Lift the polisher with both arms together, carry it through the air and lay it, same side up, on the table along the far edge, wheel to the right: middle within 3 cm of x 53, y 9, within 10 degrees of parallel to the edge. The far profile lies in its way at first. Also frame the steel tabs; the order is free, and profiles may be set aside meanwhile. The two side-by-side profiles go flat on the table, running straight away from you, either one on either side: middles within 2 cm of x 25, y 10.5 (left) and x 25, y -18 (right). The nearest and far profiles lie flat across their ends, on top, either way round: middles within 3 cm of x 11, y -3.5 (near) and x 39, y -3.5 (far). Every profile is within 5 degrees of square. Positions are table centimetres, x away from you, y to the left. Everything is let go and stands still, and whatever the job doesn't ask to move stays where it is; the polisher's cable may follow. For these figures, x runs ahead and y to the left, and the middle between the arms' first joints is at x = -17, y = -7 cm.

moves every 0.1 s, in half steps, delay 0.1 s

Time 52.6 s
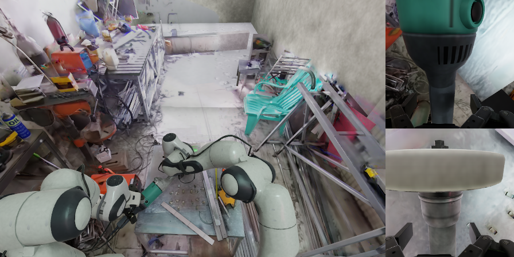C545 R467767410500600500574500433088e546647335 L406772347494599492575499433086e411609289

R501498497 L499498494
R501498497 L501500493
R501498497 L501500493
R501498497 L501500493
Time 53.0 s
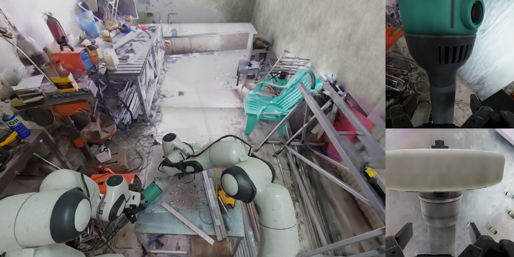C545 R467767410500600500574500433088e546647335 L406772347494600492575500433086e411609289

R501498497
hold
hold
hold
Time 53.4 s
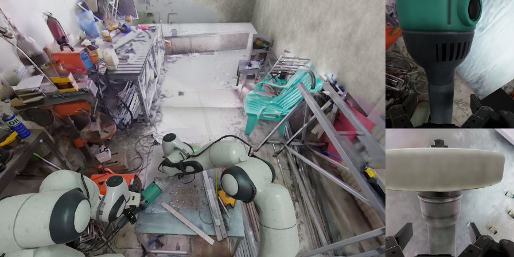C545 R467767410500600500574500433088e546647335 L406772346494599492575500433086e411609288

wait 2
R502496499500500500460 L501500502500500500460
R502498499500500500460 L501500502500500500460
R502498499500500500460 L501500502500500500460
R502500499500500500460 L501500502500500500460
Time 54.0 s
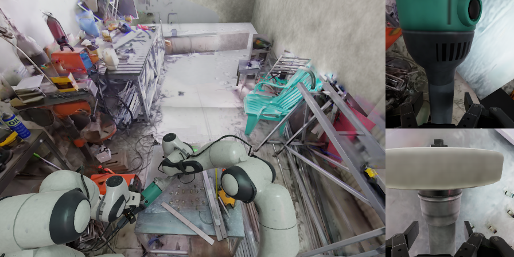C545 R467766410500600500574500433065e546647335 L406772346494599492575500433061e411609288

R503500501500500500460 L501500502500500500460
R501500502500500500460 L502502499498500501460
R499500503500500500460 L502502499498500501461
R499500503500500500460 L502502499498500501461
